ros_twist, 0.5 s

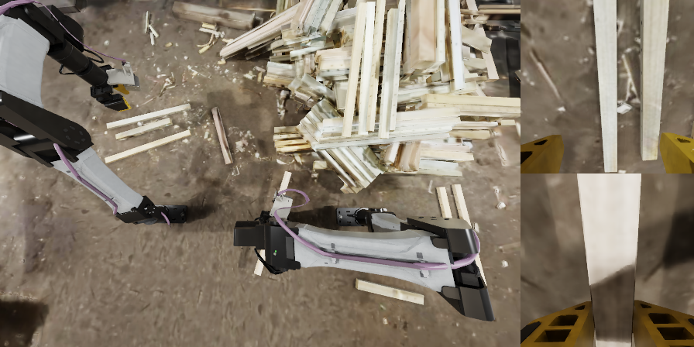R -12 -44 69, 0 -4 -100, -30 -95 3, 23. L 422 504 123, -2 0 -100, -96 -28 2, 62. Camera 72 1 606, 16 1 -99, 1 -100 -1

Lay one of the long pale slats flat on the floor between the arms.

right_twist: {linear: {x: -0.002, y: 0.008, z: -0.020}, angular: {x: 0.00, y: 0.01, z: -0.01}}
right_gripper: {position: 0.010}
left_twist: {linear: {x: 0.000, y: -0.001, z: 0.000}, angular: {x: 0.00, y: 0.00, z: 0.00}}
left_gripper: {position: 0.062}
